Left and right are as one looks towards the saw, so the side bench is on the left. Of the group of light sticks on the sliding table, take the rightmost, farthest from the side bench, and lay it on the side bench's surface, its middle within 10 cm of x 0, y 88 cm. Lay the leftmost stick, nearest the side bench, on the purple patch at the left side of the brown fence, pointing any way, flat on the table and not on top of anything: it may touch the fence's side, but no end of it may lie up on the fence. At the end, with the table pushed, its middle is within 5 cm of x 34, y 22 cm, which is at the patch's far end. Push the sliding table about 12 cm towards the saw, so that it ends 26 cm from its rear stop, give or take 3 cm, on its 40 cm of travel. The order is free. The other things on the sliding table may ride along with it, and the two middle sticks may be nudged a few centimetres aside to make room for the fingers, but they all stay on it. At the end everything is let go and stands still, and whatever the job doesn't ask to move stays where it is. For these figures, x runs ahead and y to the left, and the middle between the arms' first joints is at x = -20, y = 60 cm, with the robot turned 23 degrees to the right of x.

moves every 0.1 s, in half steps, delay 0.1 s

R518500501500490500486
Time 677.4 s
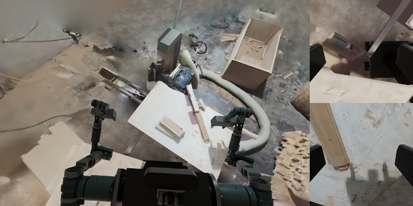C562 R621769338499600498600501495080e627752276 L413766354502600503600499493080e403752291

R538504498500482500486 L494498500
R568506498500470498495 L494498500
R588506499500458498500
R604506498500454498500
R614506497500450498500
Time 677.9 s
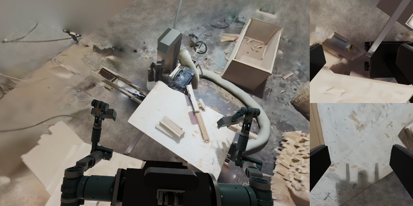C562 R635770340498600499597502525068e640749273 L413766354502600503600499493080e404752291

R616506497500448498500
R614506497500448498500
R612506497500450498500
R612506495500450498500
R586508495500458498500
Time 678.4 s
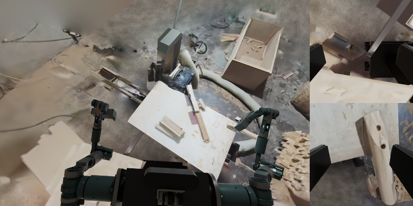C562 R664772341498600500571501570068e661740266 L413766354502600503600499493080e404752291

R560510494500466498500
R540536496500482498500
R532562494
R516568493
R504566494
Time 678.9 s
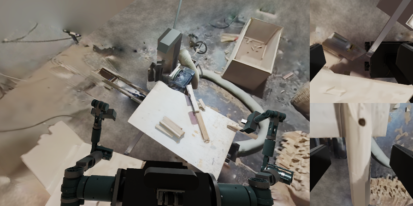C562 R677779341499600502556499583068e668737261 L413766354502600503600499493080e404752291

R502550496
R502536494
R502520494
R504506494
R504500496
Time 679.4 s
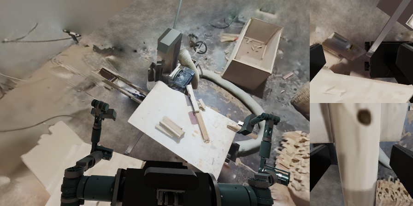C562 R677791341499600501556500583068e666740258 L413766354502600503600499493080e404752291

R504500496
R504500498
R504500498
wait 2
R500500498498500500460
R498500496498500500460
R498500498500500500460
R500502498500500500460
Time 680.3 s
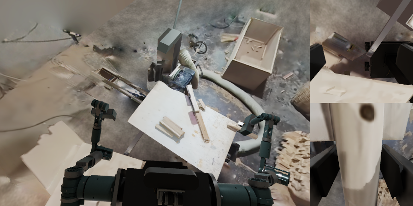C562 R677791340499600500556500583042e665740259 L413766354502600503600499493080e403752291

R487500509500500500460
R471500518500500500460
R452500531
R436500542
R431498546
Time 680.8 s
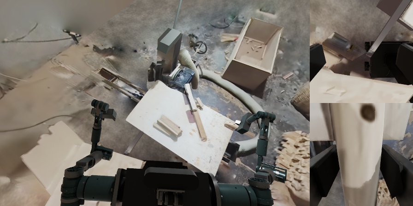C562 R671791344500600500555500583042e662741263 L413766354502600503600499493080e403752291

R429500546
R435500544
R440500540
R458498529
R471498518
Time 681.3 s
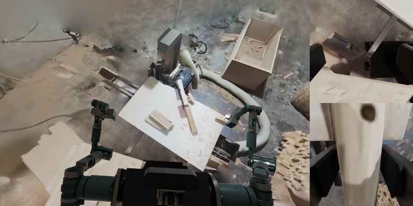C562 R654791356500600501555499583042e653742273 L413766354502600503600499493080e403752291

R486500507
R496500502
hold
hold
R498498500500502500514
R498496498500502500514
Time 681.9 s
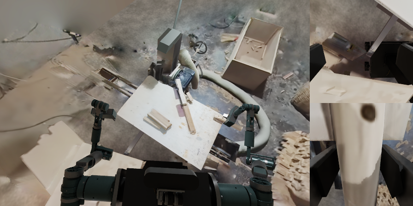C562 R652791357500600501555499583042e652742275 L413766354502600503600499493080e403752291

R498476498500500500508
R502456500
R500426502
R498404502
R472420504
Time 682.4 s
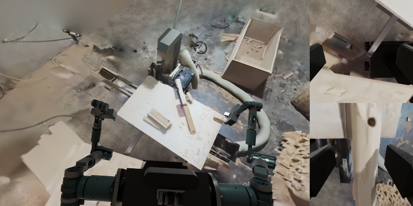C562 R650779357499600499556501583056e652739278 L413766354502600503600499493080e403752291

R446444503502500502500
R410472501502500506500
R384492499504500506500
R372500498504498504500
R370502496504498504500
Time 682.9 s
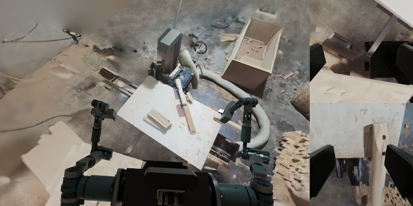C562 R629768357496600502557500582055e644740284 L413766354502600503600499493080e403752291

R368502496504498506500
R370502496504498506500
R368500496502498506500
R368500498502498506500
R366502496504498506500
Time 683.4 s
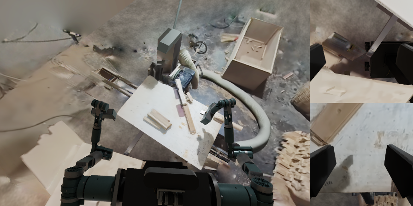C562 R597769355492600505557501582055e627745286 L413766354502600503600499493080e403752291

R368500496504498506500
R365500494504498506500
R369500494502498506500
R370500496502498506500
R368500496504498506500
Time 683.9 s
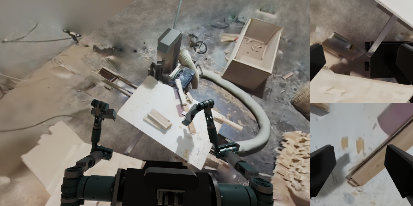C562 R558770354487599509557501582055e604745287 L413766354502600503600499493080e403752291

R367500494504498506500
R367500494
R367500494502498504500
R367498494504498506500e449468515
R367498492504498506500e455462521
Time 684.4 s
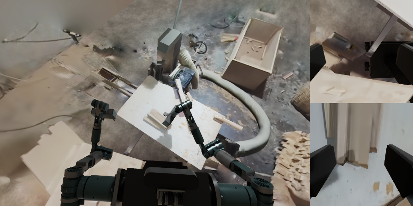C562 R526770354483598512557500582055e585741287 L413766354502600503600499493080e403752291

R374500496504498504500
R389512495
R405524494502498502500
R440528496e493476516
R476528497e511484519
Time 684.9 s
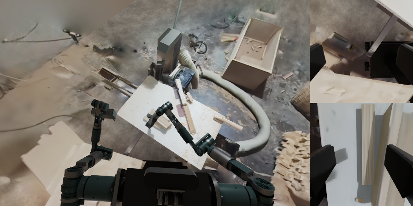C562 R492774352478597514556501583055e571731290 L413766354502600503600499493080e403752291

R494518502
R500504502
hold
hold
hold
R512518505500500500487
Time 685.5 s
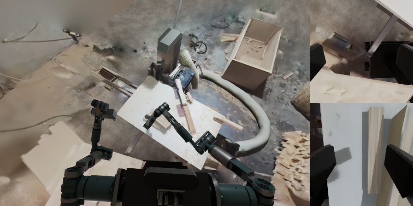C562 R490777352479597514556500583055e572729292 L413766354502600503600499493080e403752291

R523536509500500500487
R516540503
R506540500e525502511
R506526508e525492521
R517514519
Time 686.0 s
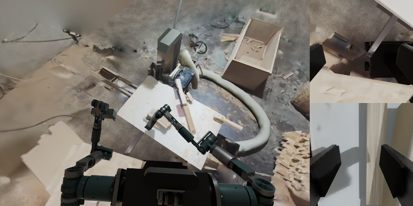C562 R493785353478597514556501583044e576731293 L413766354502600503600499493080e403752291

R515512519
R513510517
R507520512e515492513
R504532506e515494511
R506528504
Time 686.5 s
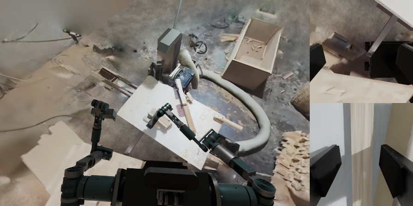C562 R495789357477596514556501583043e579730296 L413766354502600503600499493080e403752291

R504520500
R502512500
R502504500
hold
hold
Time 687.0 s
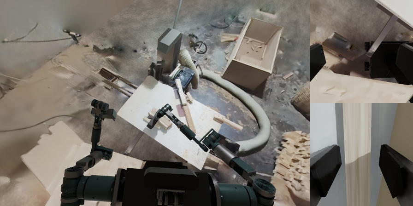C562 R495792357478596515556500583043e579730296 L413766354502600503600499493080e403752291

hold
R500502500500500500460
R500500498500500500460
R500500498500500500476
R498500500500500500476
R498500500500500500476
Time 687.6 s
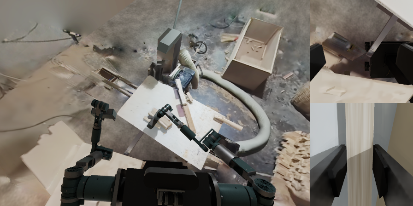C562 R495792357478596515556500583026e580730296 L413766354502600503600499493080e403752291

hold
R500476500
R500452500
R502428502
R502408504
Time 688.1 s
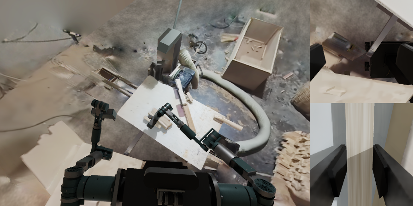C562 R496788356479597514556500583026e580729296 L413766354502600503600499493080e403752291

R521432519502508502490e522474529
R540462532502516502490e536482526
R577488555500530498490
R600502570500540500490
R611506577500542500490
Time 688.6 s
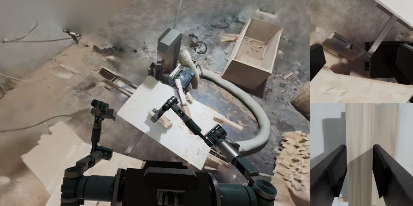C562 R505773363480596517566501575026e586725302 L413766354502600503600499493080e403752291

R615508577500542500490
R617508577500544500490
R619510577500544500490
R611510573500542500490
R604508570500542500490
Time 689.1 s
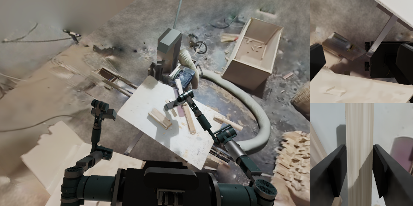C562 R539776386489597524592501538026e600725305 L413766354502600503600499493080e403752291

R573524548500528500490
R542540528500514500490
R521558513500506498490
R504570502
R500552498
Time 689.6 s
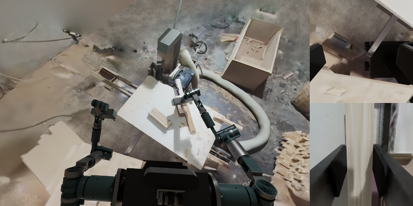C562 R554784396495596526598500520026e604725306 L413766354502600503600499493080e403752291

R500532496
R500514498
hold
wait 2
R498498500500500500514
R498498500500500500512
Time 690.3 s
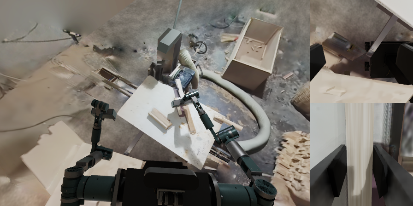C562 R554792396495596526598500520028e603726305 L413766354502600503600499493080e403752291

R498474500500500500505
R500450500
R485436491502496502500
R471430480506490504500
R462450472515474509500
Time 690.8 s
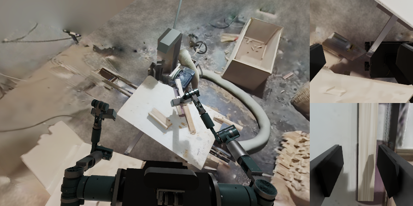C562 R551784394494596526598500522038e603725306 L413766354502600503600499493080e403752291

R456470467521460515500
R447480453525452515500
R440482443527450514500
R438486444525452515500
R445488449523454513500e528538458
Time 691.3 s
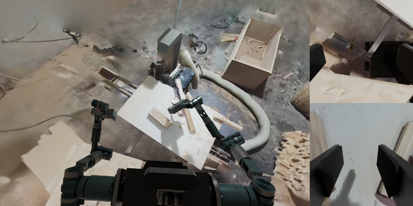C562 R535772382466586539579504561038e615736296 L413766354502600503600499493080e403752291

R455502457517466509500e514532463
R462514464510478507500
R472524474504490504500
R481532481
R487518491
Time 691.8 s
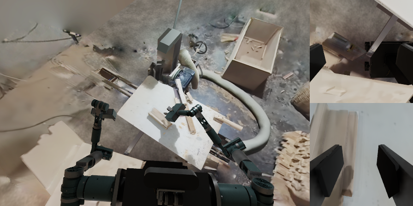C562 R525775373452579539563500578038e619743289 L413766354502600503600499493080e403752291

R496504496
hold
hold
R497520514500504500500
R494540528500508500500
R493544520500508500500
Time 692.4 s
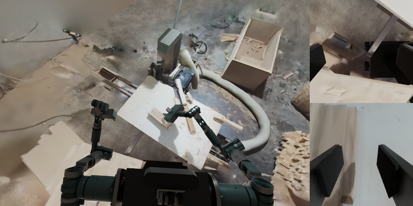C562 R523779374453579540564500577038e617744287 L413766354502600503600499493080e403752291

R495542512
R490524495
R483506479
R477500477
R479500477
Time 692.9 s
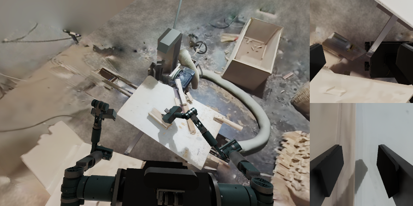C562 R521786375454579541567500574038e614746286 L413766354502600503600499493080e403752291

R487514485
R494526494
R498524498
R500518498
R500510498
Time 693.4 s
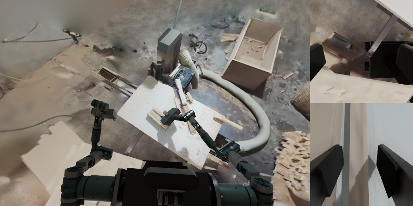C562 R518790372454578542567500574037e613748284 L413766354502600503600499493080e403752291

hold
hold
hold
R500500500500500500464
R498500498500500500464
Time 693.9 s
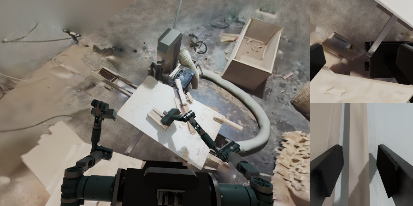C562 R518791372454578542567500574037e613748283 L413766354502600503600499493080e403752291

R498500500500500500482
R500500500500500500482
R500500500500500500482
hold
R500478500
R500456500
R498428500
R496406498
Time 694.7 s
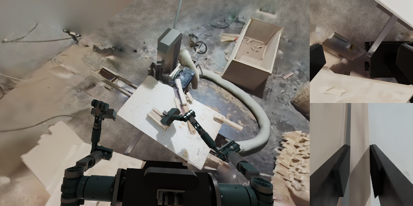C562 R518786371454579540566500575019e613747284 L413766354502600503600499493080e403752291

R481428477502494500490
R465460458502490500490
R445488427500484502490
R430506404500478502490
R423514392498476500490
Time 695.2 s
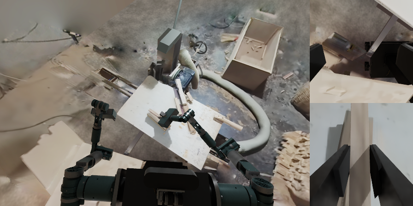C562 R511773362451578538561500579019e611745287 L413766354502600503600499493080e403752291

R423512390498474500490e462522468
R421510389500474500490e460522464
R419512389500476500490
R419512389500476500490
R421512389500474500490
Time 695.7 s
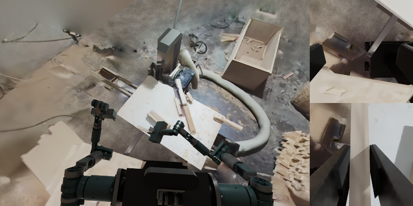C562 R490776332444579525541500591019e603750279 L413766354502600503600499493080e403752291

R421510389500474500490
R421510389500476500490
R421510389498476502490
R423510390498474502490
R423516390500472500490
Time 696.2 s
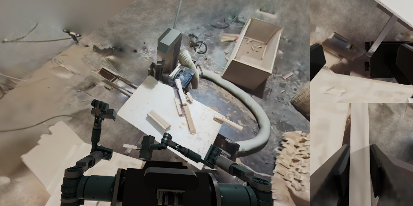C562 R469779302439579511518500598019e591752273 L413766354502600503600499493080e403752291

R423522390500470500490
R430550406500482500490
R441582423
R456580443
R472574460
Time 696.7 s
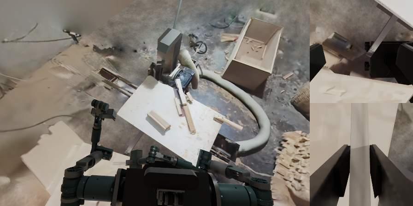C562 R449794275438579500500499600019e578751265 L413766354502600503600499493080e403752291

R485552477
R491536489
R496528496
R500526498
R500516498
